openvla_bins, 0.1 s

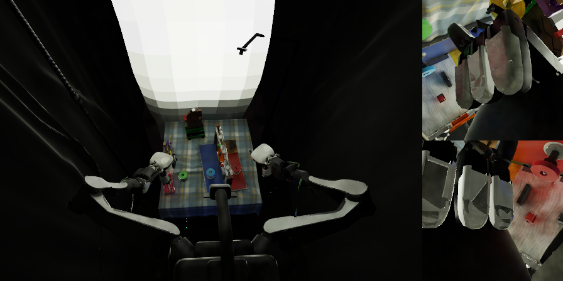R 243 126 1188, -32 61 73, 43 77 -46, 68, tips 39 122 72, 43 30 86, 26 79 3, 39 82 -12, 57 74 -22. L -198 162 1182, 49 54 68, 21 -83 51, 59, tips 20 -115 83, 22 -34 89, 19 -76 14, 35 -76 4, 52 -75 -7. Camera 1162, 1 -52 -85

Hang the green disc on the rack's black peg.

128 128 128 128 128 128 202 128 128 128 128 128 128 128 128 128 128 128 128 128 128 128 130 130 129 128 128 128 175 128 128 128 128 128 128 128 128 128 128 128 128 128 128 128
